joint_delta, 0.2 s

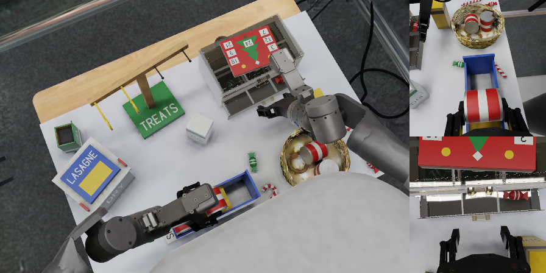R joints -13 36 -22 -98 54 38 -27, 361 -277 66, 50 0 -87, 1 -100 1, 65. L joints -29 50 84 -111 -22 17 -21, 204 -22 148, -1 -74 -67, -100 2 -1, 52. Camera 123 31 1012, 24 -12 -96, -44 -90 0

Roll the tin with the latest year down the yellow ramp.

R500500500500500500500500 L503491502513503497502459
